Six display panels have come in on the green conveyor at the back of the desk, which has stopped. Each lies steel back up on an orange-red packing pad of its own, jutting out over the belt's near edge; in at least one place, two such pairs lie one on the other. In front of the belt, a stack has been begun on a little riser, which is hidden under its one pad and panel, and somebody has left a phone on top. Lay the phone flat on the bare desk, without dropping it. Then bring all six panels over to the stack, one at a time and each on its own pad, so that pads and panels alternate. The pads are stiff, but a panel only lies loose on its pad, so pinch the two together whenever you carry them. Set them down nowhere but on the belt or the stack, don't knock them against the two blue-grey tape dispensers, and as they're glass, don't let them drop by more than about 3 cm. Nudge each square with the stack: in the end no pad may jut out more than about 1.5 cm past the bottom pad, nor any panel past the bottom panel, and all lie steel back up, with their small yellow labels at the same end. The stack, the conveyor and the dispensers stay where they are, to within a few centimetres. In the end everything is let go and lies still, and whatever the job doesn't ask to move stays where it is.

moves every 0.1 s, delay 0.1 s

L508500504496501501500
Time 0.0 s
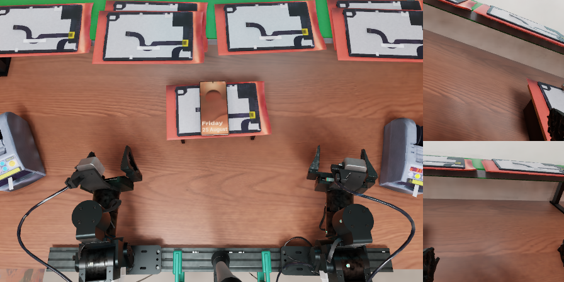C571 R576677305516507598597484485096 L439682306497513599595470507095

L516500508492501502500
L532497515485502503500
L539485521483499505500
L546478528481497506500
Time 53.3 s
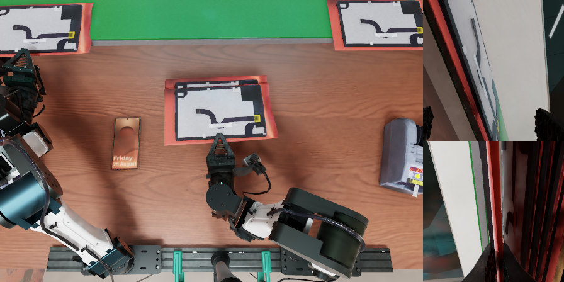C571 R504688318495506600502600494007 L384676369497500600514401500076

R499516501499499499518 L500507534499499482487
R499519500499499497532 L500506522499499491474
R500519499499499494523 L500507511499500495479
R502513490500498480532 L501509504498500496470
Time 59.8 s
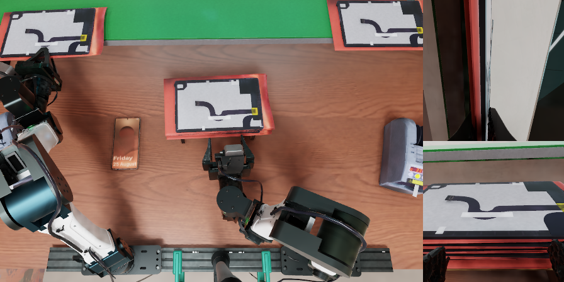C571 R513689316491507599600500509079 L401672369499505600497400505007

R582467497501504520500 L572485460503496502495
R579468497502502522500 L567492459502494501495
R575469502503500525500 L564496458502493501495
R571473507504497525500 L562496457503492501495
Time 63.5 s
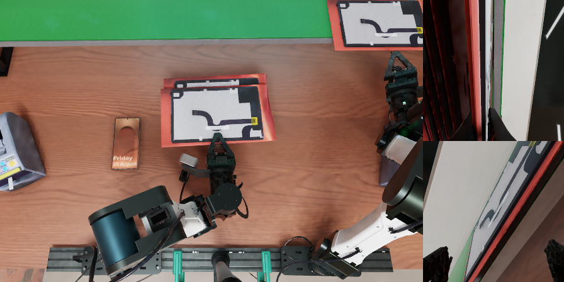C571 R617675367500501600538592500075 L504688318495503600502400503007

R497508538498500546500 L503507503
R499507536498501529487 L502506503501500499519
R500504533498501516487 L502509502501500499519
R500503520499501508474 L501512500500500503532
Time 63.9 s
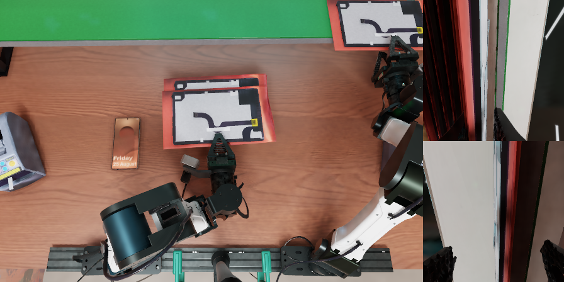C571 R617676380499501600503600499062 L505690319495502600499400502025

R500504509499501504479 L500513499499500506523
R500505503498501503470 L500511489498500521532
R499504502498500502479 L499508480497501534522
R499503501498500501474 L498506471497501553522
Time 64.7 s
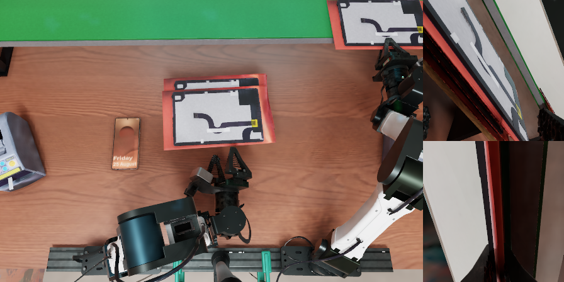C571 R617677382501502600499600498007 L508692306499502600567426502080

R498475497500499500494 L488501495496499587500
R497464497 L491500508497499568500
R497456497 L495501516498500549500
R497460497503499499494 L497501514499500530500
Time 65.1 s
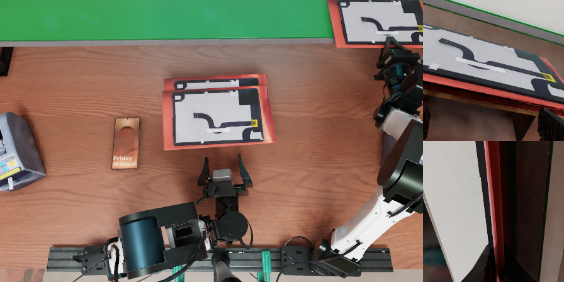C571 R618675382501507600497600493007 L507692306496502600599485504080

R497463497505499498494 L499502510499500518500
R497466497506499497494 L501504505499501512500
R497466497506499497494 L500504505499501508500
R497466497506499497494 L500505505499501506500
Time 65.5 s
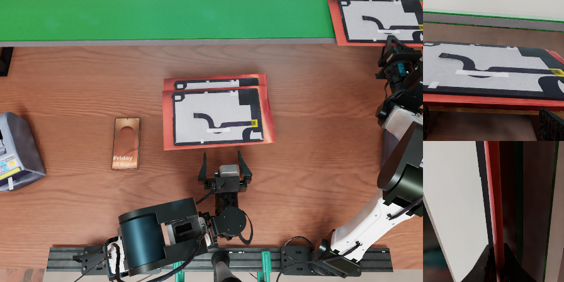C571 R617674382501508600497600492007 L507691308495502600600497505080

R497466497506499497494 L500505505499501505500
R497468497506499497494 L500504503499501504500
R498475498505499497494 L500503502
R498485500503499498494
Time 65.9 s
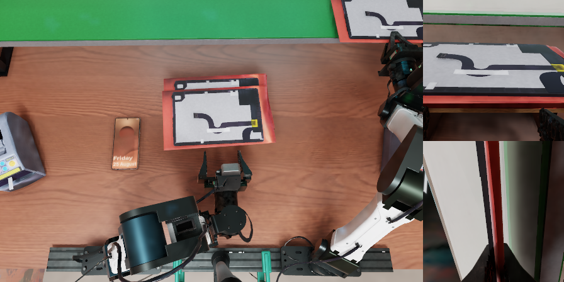C571 R617667381501504600498600496007 L507692308496502600600501504080

R499497500
R499503500
R499504500
R499503500
R499503500
R499504500
R500503500
R500503500
R500503500
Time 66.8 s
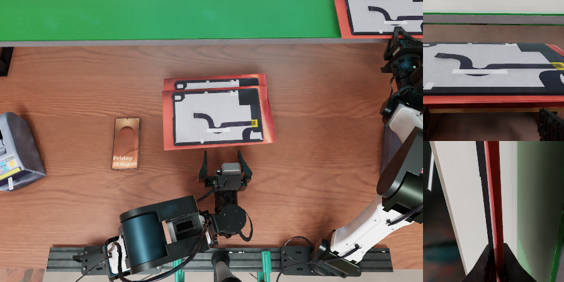C571 R617665381500503600499600497007 L507693309497502600600502503080

R500503500
R500503500
R500503500
R500503500
R500503500
R500503500
R500503500
R500503500 L499500505
R500503500 L499499510
R500503500 L499499516
R501503500 L502499519
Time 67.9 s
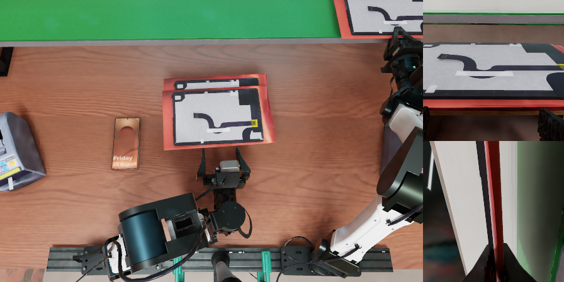C571 R617665381500503600499600497007 L505693311494503600600502505080

R501503500 L505498522
R500503500 L506497524
R500503500 L506497524
R500503500 L506497523
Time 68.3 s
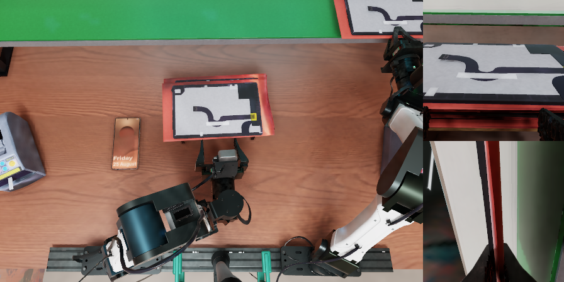C571 R617665381500503600499600497007 L504693318494503600600501506080

R500503500 L506498516
R500503500 L507498509
R500503500 L507498504
R501503500 L507498503
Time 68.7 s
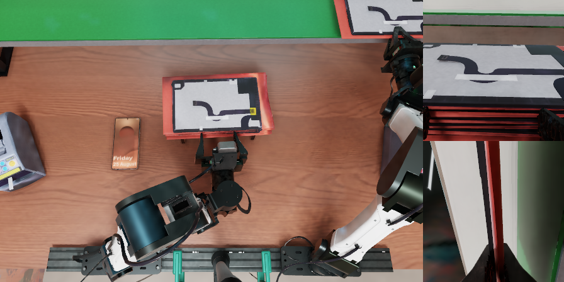C571 R617665381500503600499600497007 L504693321494503600600501506080

R501503500 L507498503
R500503500 L507498503
R500503500 L506498503
R500503500 L506498502
R500502500 L505498501
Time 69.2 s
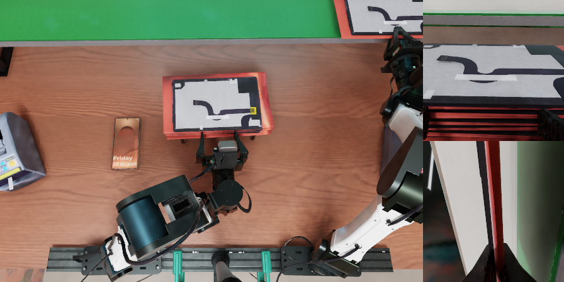C571 R617665381500503600499600497007 L505693322494503600600502506080

R500502500 L505498501
L503498500
L502499500
hold
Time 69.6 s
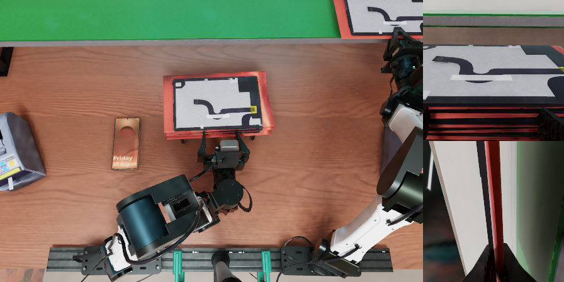C571 R617665381500503600499600497007 L506693322496503600600502504080

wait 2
R492501495 L498494491
R483502490 L497489483
R464501478 L480478480
R448490470503499499494 L462468478
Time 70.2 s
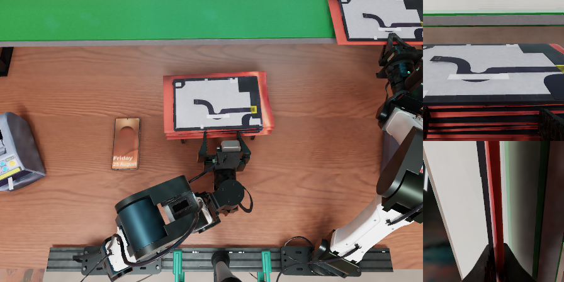C571 R612674378500508600497600492007 L506691320498504600600504501080

R437475463506499498494 L438461482500497497506
R434475460506499499494 L425460486499497497506
R437479459505501499494 L416465492499497496506
R441483459504503500494 L415472496500498494500
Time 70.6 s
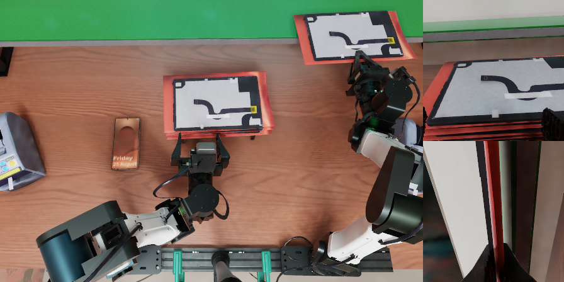C571 R588672365493507600499600493007 L484678316496506600600506503087

R443485459504504500494 L417488501500499494505
R445485459505505500494 L421499505500502495500
R446486459505505500494 L429509508499505497505
R448488460505506501494 L439514508498508498500
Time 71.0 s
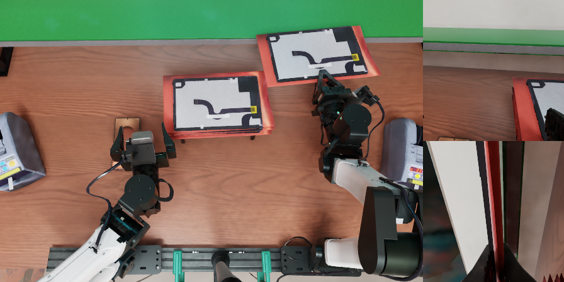C571 R563673352489507599501600493007 L451672319486506599599501514092

R449492461504507501494 L462516506497512499500
R451496462504508501494 L480517504496513500500
R453501463503510502494 L498515501497512500500
R455505464502511502494 L505513499497509500500
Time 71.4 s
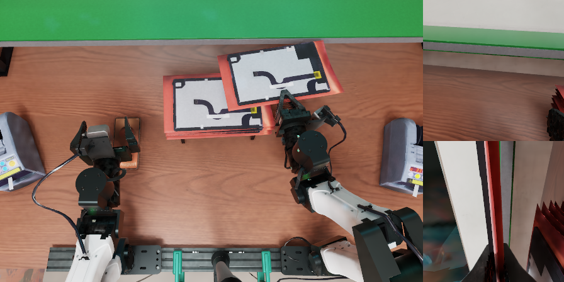C571 R538674338485505599503600495007 L437674322491507599600499509094

R456509466501512502494 L507511497498505500500
R456517467499512501494 L502509496
R459519469499513501494 L498510496
R459513473500513502494 L497509496
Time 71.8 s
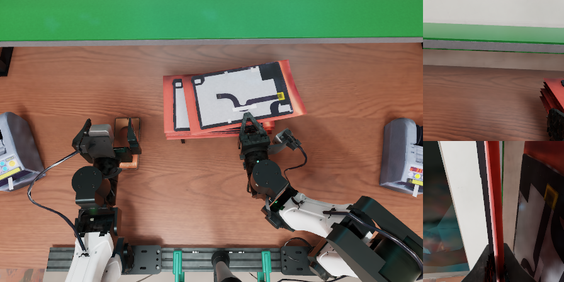C571 R516681325484505599507600495007 L440675323498509600600499502094

R469503482501512504494 L497508496
R479499487502511505494 L496505497
R494495495502510506494 L497501498
R501494500501509504494 L497499499
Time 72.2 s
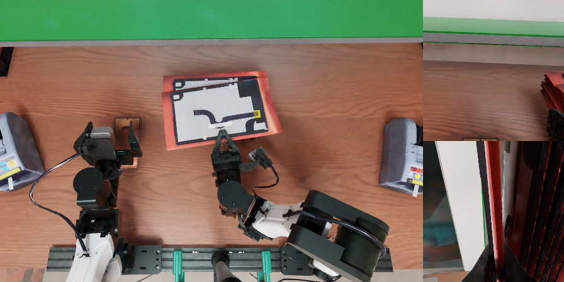C571 R506684318489504599507600496007 L439677322498511599600499502094

R504493502501507504494 L497498499
R502493502501505504494 L498499500
R500494502501503504494
R499494502501502504494
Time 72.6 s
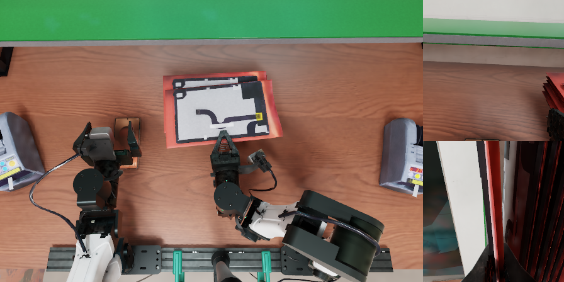C571 R507683319494504600505600497007 L439677322496510599600499504094

R498495501500502503494
R499497501
hold
hold
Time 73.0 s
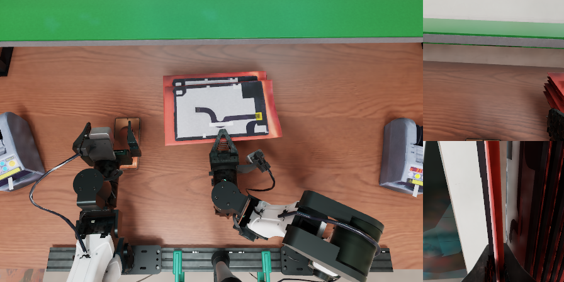C571 R506682319495503600503600497007 L439677322496510599600499504094

hold
hold
hold
hold
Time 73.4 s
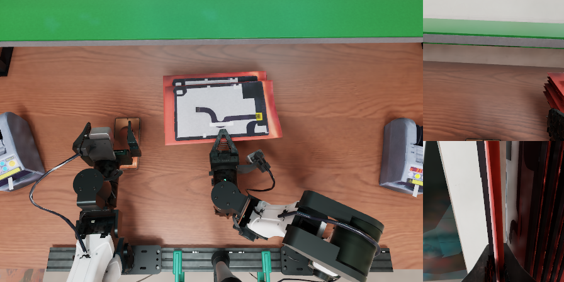C571 R507682319496504600503600497007 L439677322496510599600499504094

hold
R499500500
R499502500
R498506500
R498509500
R498511500500500499508
R499511500
